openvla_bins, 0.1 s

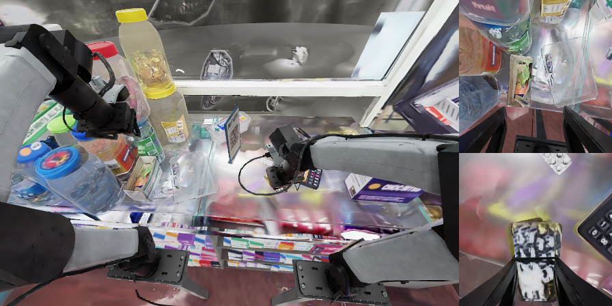R 166 100 592, -4 42 90, 96 -22 15, 39. L -280 -51 456, 1 35 94, 100 -9 3, 59. Camera 559, -4 -69 -72

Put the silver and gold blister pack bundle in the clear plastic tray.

116 129 128 128 126 127 75 128 128 128 128 128 128 156
